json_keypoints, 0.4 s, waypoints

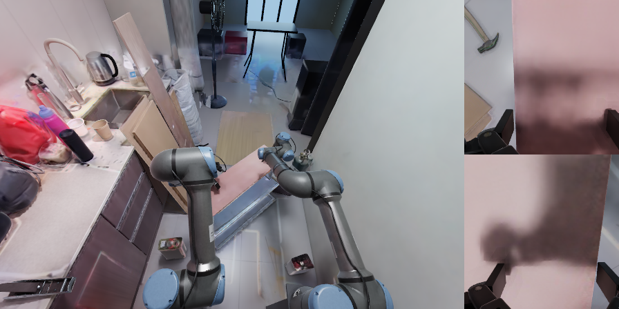R 861 -171 581, -5 22 -97, -71 -70 -12, 88. L 650 203 580, 6 -23 -97, -70 -70 12, 87. Camera -65 62 1732, 66 3 -75, 8 -100 3
{"right": {"points": [867.1, -196.9, 698.4, 898.7, -133.2, 587.8, 822.8, -208.4, 575.2]}, "left": {"points": [641.9, 231.1, 696.2, 612.1, 165.5, 586.2, 687.2, 241.2, 573.2]}}

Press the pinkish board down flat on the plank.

{"right": {"points": [869.3, -194.2, 698.5, 900.9, -130.7, 587.8, 824.9, -205.7, 575.2]}, "left": {"points": [637.7, 227.5, 695.1, 608.0, 162.0, 585.1, 683.1, 237.7, 572.2]}}
